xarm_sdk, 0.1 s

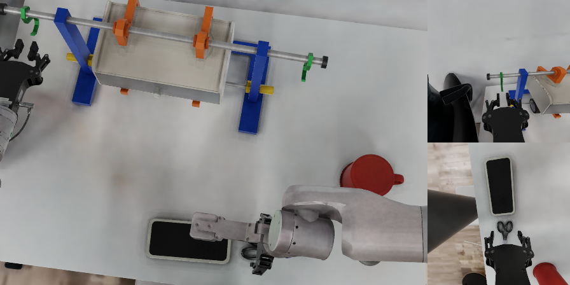R 220 -61 52, 0 17 -99, 100 -3 0, 70. L 496 401 189, 97 -2 -24, -3 -100 -1, 20. Camera 129 14 1100, 25 3 -97, 13 -99 0
right.set_servo_cartesian([219.9, -60.5, 52.2, -179.9, -9.7, 88.2])
right.set_gripper_position(846)
left.set_servo_cartesian([496.2, 401.3, 189.0, -177.8, -75.9, -3.6])
left.set_gripper_position(238)

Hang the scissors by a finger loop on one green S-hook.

right.set_servo_cartesian([220.1, -60.2, 53.3, -180.1, -9.6, 88.5])
right.set_gripper_position(848)
left.set_servo_cartesian([496.1, 399.8, 189.6, -178.2, -75.9, -3.5])
left.set_gripper_position(237)
